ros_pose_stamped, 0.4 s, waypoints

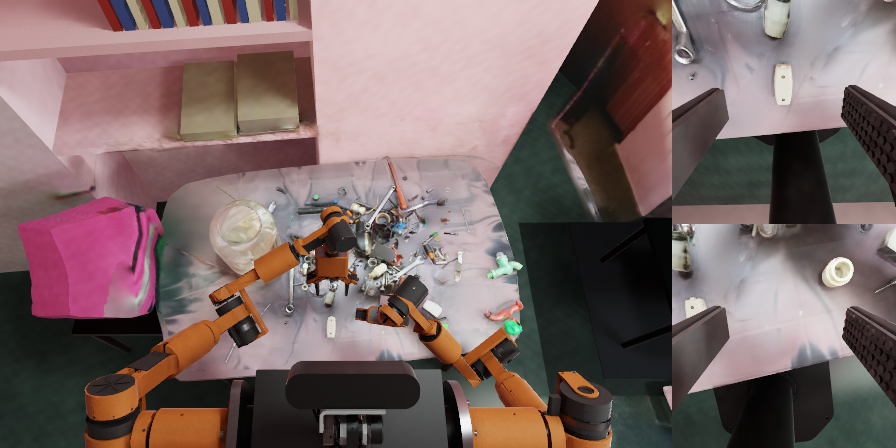R 307 -104 156, 23 -2 -97, -15 -99 -1, 71. L 382 27 148, -26 0 -97, -1 -100 0, 70. Camera -29 22 1453, 43 0 -90, 0 -100 0
right_pose: {position: {x: 0.3074, y: -0.1040, z: 0.1562}, orientation: {x: 0.990, y: -0.075, z: 0.116, w: 0.002}}
right_gripper: {position: 0.0709}
left_pose: {position: {x: 0.3824, y: 0.0272, z: 0.1479}, orientation: {x: 0.992, y: -0.007, z: -0.129, w: 0.001}}
left_gripper: {position: 0.0704}

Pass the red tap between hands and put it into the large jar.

right_pose: {position: {x: 0.3900, y: -0.2440, z: 0.1338}, orientation: {x: 0.960, y: -0.272, z: 0.065, w: -0.011}}
right_gripper: {position: 0.0726}
left_gripper: {position: 0.0724}
